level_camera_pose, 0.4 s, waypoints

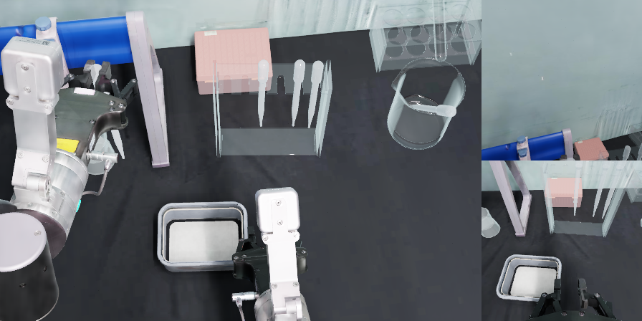R 29 928 360, -10 57 82, 99 3 10, 23. L -150 701 454, 14 29 95, 99 0 -14, 8. Camera 1064, 0 89 45, 100 0 0
R507732340490557582599503510023 L463675363514529595599500486008

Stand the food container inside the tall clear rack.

R502745342498566576600500502024 L462676363514529595599500485005
